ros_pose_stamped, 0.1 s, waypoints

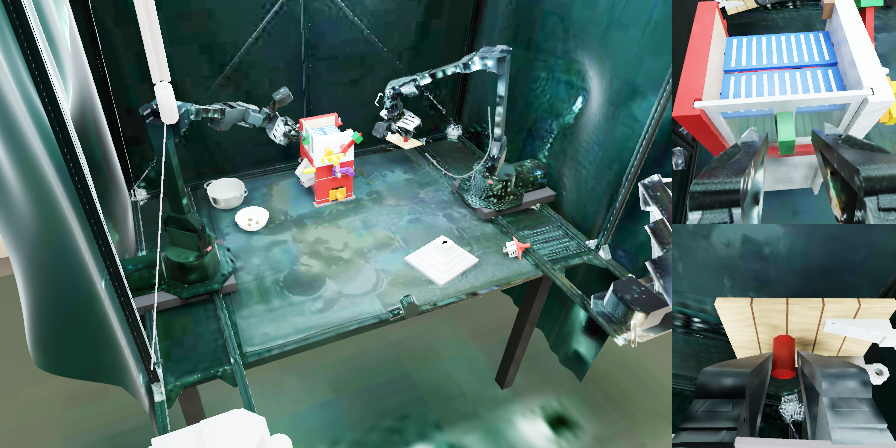R 299 -321 117, 8 -37 -92, 95 31 -4, 15. L 250 81 222, -1 -86 -50, -100 1 0, 31. Camera -1021 484 936, 73 -30 -62, -38 -93 0
right_pose: {position: {x: 0.2993, y: -0.3210, z: 0.1171}, orientation: {x: 0.574, y: 0.795, z: -0.130, w: 0.146}}
right_gripper: {position: 0.0149}
left_pose: {position: {x: 0.2500, y: 0.0811, z: 0.2223}, orientation: {x: 0.610, y: -0.617, z: 0.352, w: 0.352}}
left_gripper: {position: 0.0313}

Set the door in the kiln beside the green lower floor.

right_pose: {position: {x: 0.2899, y: -0.2839, z: 0.2095}, orientation: {x: 0.580, y: 0.813, z: -0.038, w: 0.030}}
right_gripper: {position: 0.0000}
left_pose: {position: {x: 0.2560, y: 0.0847, z: 0.2599}, orientation: {x: 0.613, y: -0.614, z: 0.349, w: 0.355}}
left_gripper: {position: 0.0323}
